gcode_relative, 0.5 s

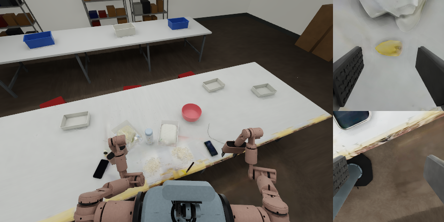R 424 -424 134, -1 0 -100, -2 -100 0, 82. L 381 429 53, 1 0 -100, 75 -66 1, 58. Camera -49 70 1206, 65 1 -76, 3 -100 2

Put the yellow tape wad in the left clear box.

T2 G91 G1 X4.7 Y-2.3 Z-21.5 A0.0 B0.1 C0.0 S57.8
